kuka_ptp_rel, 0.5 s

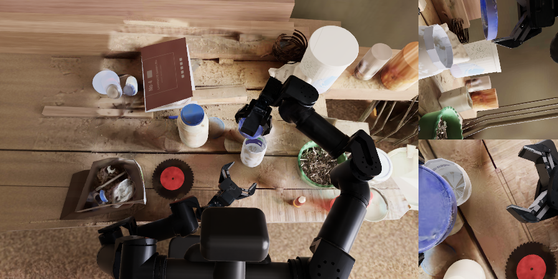R joints -82 -33 78 -81 -7 -16 96, 479 -93 255, -18 14 -97, 45 89 4, 92. L joints -7 34 -64 -125 10 10 26, 339 -88 172, 75 -66 1, -64 -74 -19, 107. Camera 54 52 1292, 34 1 -94, 3 -100 1

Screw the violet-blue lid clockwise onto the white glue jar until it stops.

R: PTP_REL {A1 -3.67, A2 9.96, A3 7.92, A4 24.64, A5 9.53, A6 -40.46, A7 -7.61}
R: GRIP(51.1)
L: PTP_REL {A1 2.81, A2 -5.81, A3 5.56, A4 12.07, A5 7.22, A6 -3.97, A7 -3.30}
